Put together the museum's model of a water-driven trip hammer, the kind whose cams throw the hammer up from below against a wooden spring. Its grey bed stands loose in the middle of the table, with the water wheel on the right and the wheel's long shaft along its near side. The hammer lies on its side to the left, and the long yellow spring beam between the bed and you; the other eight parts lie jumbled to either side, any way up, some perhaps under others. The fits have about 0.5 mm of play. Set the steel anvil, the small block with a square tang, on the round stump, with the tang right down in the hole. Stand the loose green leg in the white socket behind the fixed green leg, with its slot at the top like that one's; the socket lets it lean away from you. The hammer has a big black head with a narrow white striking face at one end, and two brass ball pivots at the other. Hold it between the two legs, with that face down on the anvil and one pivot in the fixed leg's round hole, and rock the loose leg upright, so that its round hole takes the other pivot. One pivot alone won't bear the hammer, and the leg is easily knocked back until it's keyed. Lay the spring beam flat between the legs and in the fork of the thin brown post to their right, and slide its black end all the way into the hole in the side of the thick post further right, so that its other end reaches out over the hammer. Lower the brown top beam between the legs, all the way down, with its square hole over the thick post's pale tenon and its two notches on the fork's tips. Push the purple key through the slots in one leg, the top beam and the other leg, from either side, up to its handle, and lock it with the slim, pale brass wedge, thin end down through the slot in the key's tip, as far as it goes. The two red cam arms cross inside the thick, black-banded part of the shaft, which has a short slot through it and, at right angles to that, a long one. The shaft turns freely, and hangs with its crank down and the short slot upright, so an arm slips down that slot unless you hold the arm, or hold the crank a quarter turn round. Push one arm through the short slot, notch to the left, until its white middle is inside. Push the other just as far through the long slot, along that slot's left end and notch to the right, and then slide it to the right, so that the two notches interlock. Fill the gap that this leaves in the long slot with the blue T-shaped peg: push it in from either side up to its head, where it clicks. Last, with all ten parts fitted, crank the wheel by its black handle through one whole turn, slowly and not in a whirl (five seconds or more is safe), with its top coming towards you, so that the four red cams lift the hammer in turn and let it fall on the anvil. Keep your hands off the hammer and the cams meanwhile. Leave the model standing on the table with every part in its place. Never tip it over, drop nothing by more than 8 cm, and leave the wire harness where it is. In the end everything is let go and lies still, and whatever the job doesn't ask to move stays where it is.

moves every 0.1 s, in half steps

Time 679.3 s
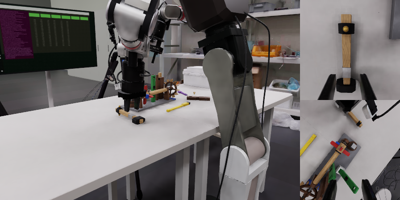C514 R496525545471593477404473510041e569461592 L481569486493600506572501569039e488483423

R509488480457544484500
R509486478457544482500
R510484474459540482500
R510484474460538480500
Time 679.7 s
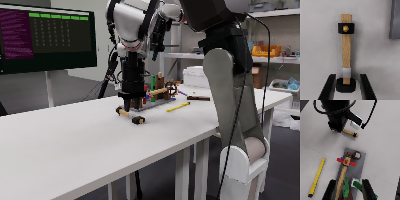C514 R498522540473587458411494545041e573464592 L481569486493600506572501569039e488483423

R506490485478522489500
R502498498495506497500
hold
hold
